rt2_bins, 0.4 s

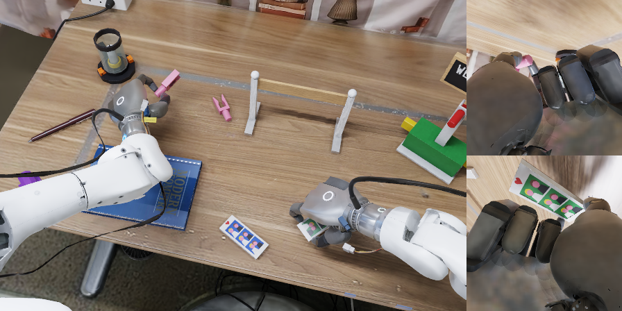R 401 -21 45, 8 2 -100, -74 -66 -7, 38, tips -46 -140 236, -44 -187 235, -11 -138 135, 9 -142 131, 21 -151 119. L 647 356 77, 64 -24 -73, 40 91 6, 12, tips -48 160 225, -48 181 225, -18 148 133, 0 151 127, 13 162 117. Camera 28 57 903, 51 11 -86, 20 -98 0

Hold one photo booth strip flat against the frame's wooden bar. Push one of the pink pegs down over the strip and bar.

0 161 144 130 103 92 142 255 128 128 128 128 128 128 128 128 128 128 128 128 128 128 128 116 108 145 159 96 86 255 128 128 128 128 128 128 128 128 128 128 128 128 128 128 128
